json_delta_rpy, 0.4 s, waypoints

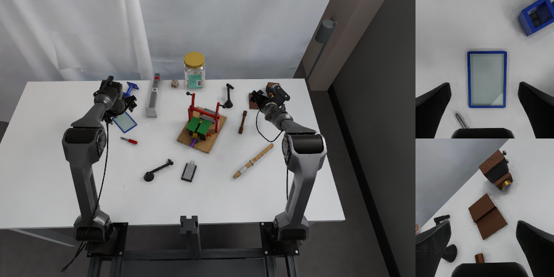R 543 -292 88, 79 -1 -62, -42 -73 -53, 83. L 490 325 60, 19 17 -97, 66 -75 -1, 92. Camera -142 -38 951, 50 -1 -87, -1 -100 1

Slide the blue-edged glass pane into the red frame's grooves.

{"right": {"position": {"x": 18.1, "y": 7.9, "z": -26.3}, "rotation": {"roll": -25.8, "pitch": -1.4, "yaw": 15.8}, "grip": 0.85}, "left": {"position": {"x": 0.2, "y": -0.3, "z": 2.1}, "rotation": {"roll": 0.0, "pitch": -0.4, "yaw": -0.3}}}
